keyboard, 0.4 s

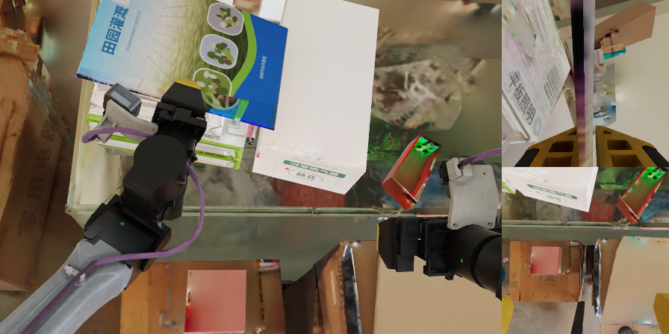R 287 551 146, -4 89 46, 100 2 6, 93. L -30 574 352, 11 8 99, 23 -97 5, 4. Camera 856, 10 92 38, 99 -11 0

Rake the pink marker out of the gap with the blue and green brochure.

L> d59 r34 s24 i1 e7 j20 x4
